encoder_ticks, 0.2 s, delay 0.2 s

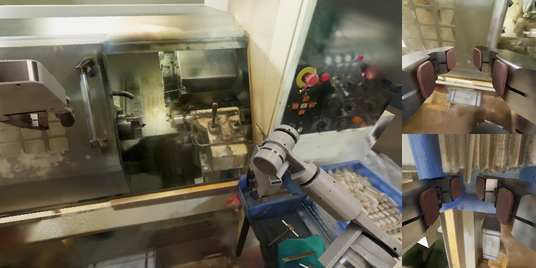R joints 143 -92 42 82 24 -107 -48, 610 -238 67, 31 -2 -95, -95 -12 -31, 36. L joints -42 60 148 103 -92 -138 94, 506 409 506, 63 30 -72, 35 -93 -8, 44. Torso joints 324. Base. Camera 58 1 806, 80 0 -60, 0 -100 0
3678,998,2522,2977,2326,828,1503,36,1571,2736,3733,3218,996,483,3119,44,324,0,0,2048

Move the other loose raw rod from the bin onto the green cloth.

3676,999,2520,2971,2325,835,1501,36,1571,2736,3733,3218,996,483,3119,43,324,0,0,2048
